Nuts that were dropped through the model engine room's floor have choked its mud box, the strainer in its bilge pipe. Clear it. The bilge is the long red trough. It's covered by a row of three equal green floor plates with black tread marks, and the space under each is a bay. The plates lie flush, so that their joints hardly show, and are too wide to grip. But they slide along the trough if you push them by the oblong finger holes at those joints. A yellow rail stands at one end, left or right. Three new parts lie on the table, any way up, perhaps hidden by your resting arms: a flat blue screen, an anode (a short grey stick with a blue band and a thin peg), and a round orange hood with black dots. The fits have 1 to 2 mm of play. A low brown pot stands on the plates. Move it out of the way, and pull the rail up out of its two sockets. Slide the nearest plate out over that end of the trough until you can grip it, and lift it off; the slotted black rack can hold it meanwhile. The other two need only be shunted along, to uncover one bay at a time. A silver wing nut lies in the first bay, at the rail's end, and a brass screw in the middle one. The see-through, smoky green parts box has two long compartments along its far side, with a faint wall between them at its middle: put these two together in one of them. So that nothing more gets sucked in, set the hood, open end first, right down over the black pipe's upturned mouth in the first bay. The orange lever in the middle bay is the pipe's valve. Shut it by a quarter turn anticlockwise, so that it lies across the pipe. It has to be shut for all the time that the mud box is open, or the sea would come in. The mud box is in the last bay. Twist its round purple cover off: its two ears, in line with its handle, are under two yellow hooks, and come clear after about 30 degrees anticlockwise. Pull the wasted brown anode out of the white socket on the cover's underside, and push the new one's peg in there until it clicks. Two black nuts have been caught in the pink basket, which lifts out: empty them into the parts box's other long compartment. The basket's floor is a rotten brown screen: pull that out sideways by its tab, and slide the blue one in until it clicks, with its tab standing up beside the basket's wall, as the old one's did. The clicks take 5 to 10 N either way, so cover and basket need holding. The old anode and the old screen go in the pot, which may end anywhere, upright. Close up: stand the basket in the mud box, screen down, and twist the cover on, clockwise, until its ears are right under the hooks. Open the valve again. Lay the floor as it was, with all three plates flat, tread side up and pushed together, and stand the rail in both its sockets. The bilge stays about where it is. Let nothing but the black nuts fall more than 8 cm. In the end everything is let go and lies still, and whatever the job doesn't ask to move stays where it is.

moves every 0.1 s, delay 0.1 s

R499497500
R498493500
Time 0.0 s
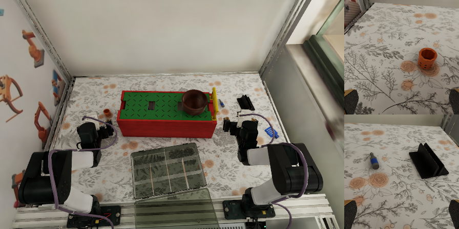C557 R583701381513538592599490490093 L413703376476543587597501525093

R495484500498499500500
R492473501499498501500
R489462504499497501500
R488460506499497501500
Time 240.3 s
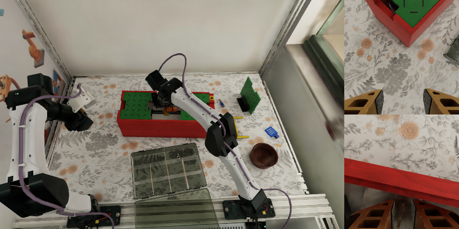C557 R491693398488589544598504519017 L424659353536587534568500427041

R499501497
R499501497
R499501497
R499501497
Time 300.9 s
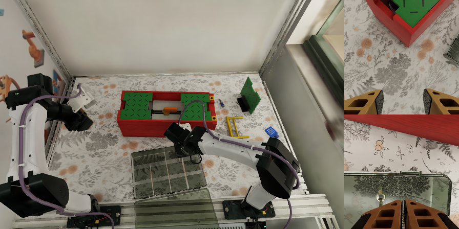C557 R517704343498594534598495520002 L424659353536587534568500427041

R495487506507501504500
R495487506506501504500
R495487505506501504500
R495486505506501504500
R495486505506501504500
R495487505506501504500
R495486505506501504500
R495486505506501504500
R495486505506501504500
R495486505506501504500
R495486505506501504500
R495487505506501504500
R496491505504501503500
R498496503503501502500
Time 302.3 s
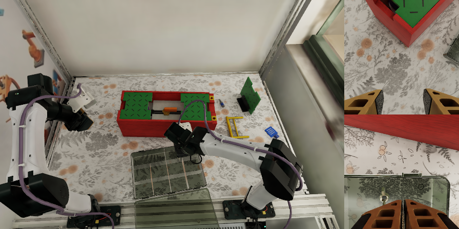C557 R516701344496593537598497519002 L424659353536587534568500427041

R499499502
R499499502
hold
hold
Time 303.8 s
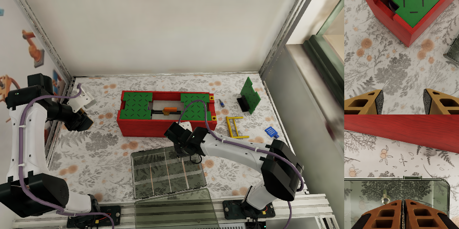C557 R516701344495592539598498518002 L424659353536587534568500427041

R500515500
R499515501
R499515502
R498515502
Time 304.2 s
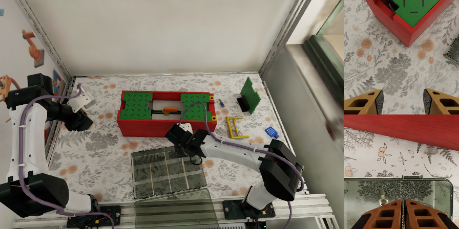C557 R516703344494592539598498518002 L424659353536587534568500427041

R499517501
R499517501
R500518501
R500518501
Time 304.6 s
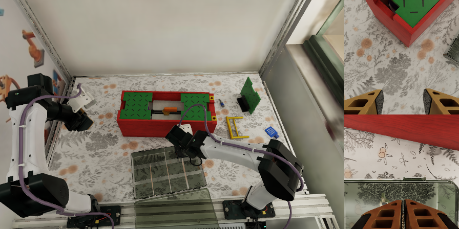C557 R516705344493591540598499518002 L424659353536587534568500427041

R500516500
R500513500
R500511501
R501511500
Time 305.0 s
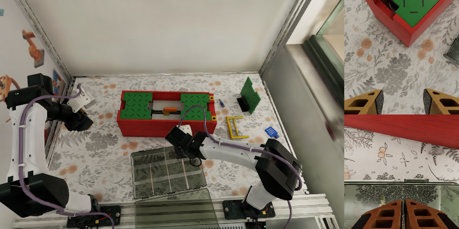C557 R516707344493591540598500518002 L424659353536587534568500427041

R501511500498500497500
R502511500498500497500
R502511499498500497500
R501510500498500497500
R501510500498500497500
R501510500498500497500
R501510500498500497500
R501509500498500498500
R501507500
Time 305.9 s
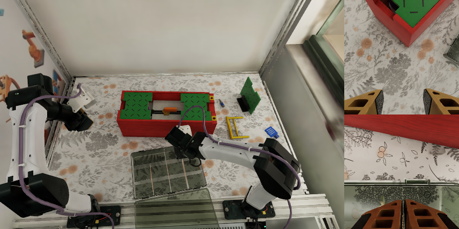C557 R516708344494592539598499518002 L424659353536587534568500427041

R500503500
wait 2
R500502500
hold
R500502500
R500502500
R501502500
R501502500
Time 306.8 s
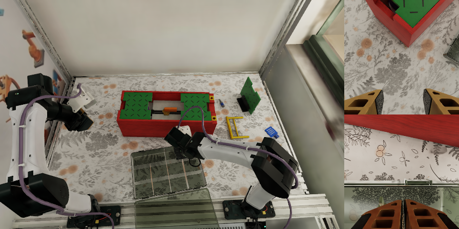C557 R516709344495592539598498518002 L424659353536587534568500427041

hold
hold
R501501500500500499514
R501501500500500499512
R501501500500500500507
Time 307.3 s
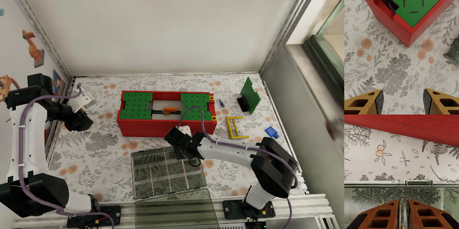C557 R516709344495592539598498518011 L424659353536587534568500427041

hold
hold
hold
hold
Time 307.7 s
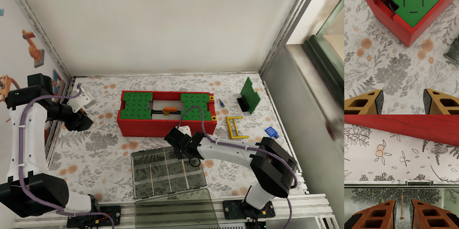C557 R516710344495592539598498518014 L424659353536587534568500427041

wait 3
R500495500 L505501502500501500500
R500491500 L511501504500503500500
R500479500 L522503509500506501500
R501468500500499500500 L533504513501509501500
R504458501499497500525 L538505519501510502500
R508454500499495500525 L537505523503509503500
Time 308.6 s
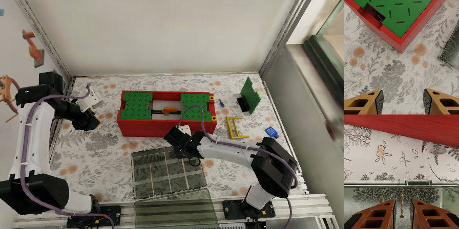C557 R515706345494592539598498518026 L435660354541587529559499419041

R512457498497494499513 L534504525504508504500
R520461497495490498500 L533502527505508504500
R525462496493486498500 L534500528506508503500
R525465495493485498500 L530501526505507503500
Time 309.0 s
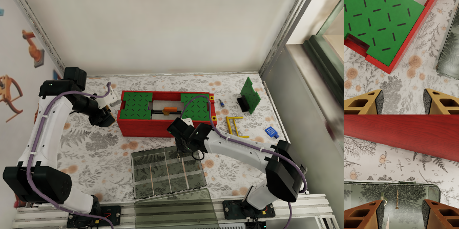C557 R518697347493592539598498522038 L446662359542587524549500413041

R524465494494483500500 L532502525505507503500
R523467492494481500500 L534501525505508503500
R523469492494481501500 L536501526506508503500
R522468492495480502500 L537502526506509502500
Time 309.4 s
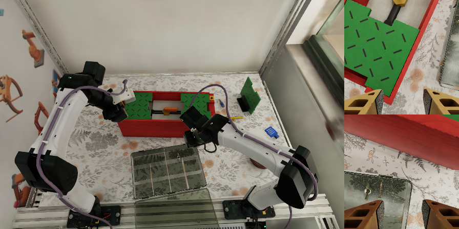C557 R528688349490594532594498534038 L459663365543588520537503407041

R521468492496480503500 L537503526506509502500
R520469492497480503500 L536503526506509502500
R520468492499479504500 L538503525506509502500
R521467492500478505500 L539503525506510502500
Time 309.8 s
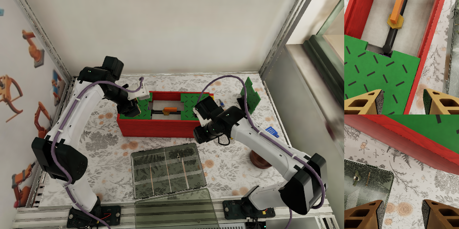C557 R536682350486595529589500546038 L471664371545588518527506404041

R516471491500480505500 L532503521505509502500
R516469491502479506500 L532505520505510503500
R517468491503478506500 L533507517504510503500
R513472492503481506500 L526506513503509503500
